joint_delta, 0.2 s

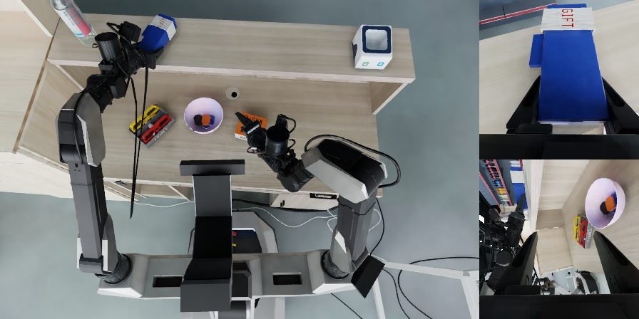R joints 41 107 -35 -68 -10 76, 382 -57 256, 79 52 -31, -22 -23 -95, 67. L joints -6 128 -114 -5 -17 9, 643 225 291, 83 -39 -40, -43 -90 0, 55. Camera 30 -49 1002, 30 0 -95, -2 -100 -1

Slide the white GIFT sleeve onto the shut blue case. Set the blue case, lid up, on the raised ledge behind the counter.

R500500500500500500501 L500505517481501502459
